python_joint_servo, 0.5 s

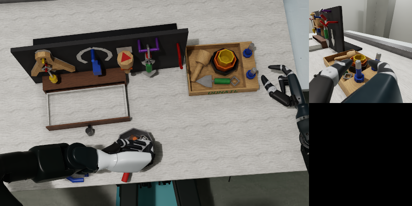R joints -30 -48 26 22 32 -5 -3, 573 -324 128, 65 76 -1, 76 -65 3, 28, tips -6 69 200, 0 114 198, -12 80 139, -35 88 135, -57 99 133. L joints -89 48 -114 -19 101 0 16, 390 56 89, 69 -23 -68, -47 -87 -18, 14, tips -15 91 187, -7 158 172, 5 111 123, 28 117 119, 51 127 115. Camera 150 28 1231, 30 -2 -95, -6 -100 0
right.servo_j([-0.517, -0.843, 0.458, 0.384, 0.558, -0.081, -0.054])
right.gripper.move(0.028)
right.move_thumb(-0.006, 0.069, 0.200)
right.move_index(0.000, 0.114, 0.198)
right.move_middle(-0.012, 0.080, 0.139)
right.move_ring(-0.035, 0.088, 0.135)
right.move_little(-0.057, 0.099, 0.133)
left.servo_j([-1.557, 0.842, -1.995, -0.332, 1.767, 0.002, 0.276])
left.gripper.move(0.014)
left.move_thumb(-0.015, 0.091, 0.187)
left.move_index(-0.007, 0.158, 0.172)
left.move_middle(0.005, 0.111, 0.123)
left.move_ring(0.028, 0.117, 0.119)
left.move_little(0.051, 0.127, 0.115)

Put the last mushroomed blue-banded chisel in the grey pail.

right.gripper.move(0.034)
right.move_thumb(-0.007, 0.070, 0.200)
right.move_index(0.000, 0.114, 0.197)
left.servo_j([-1.518, 0.823, -2.002, -0.304, 1.793, 0.018, 0.263])
left.gripper.move(0.000)
left.move_thumb(-0.015, 0.091, 0.186)
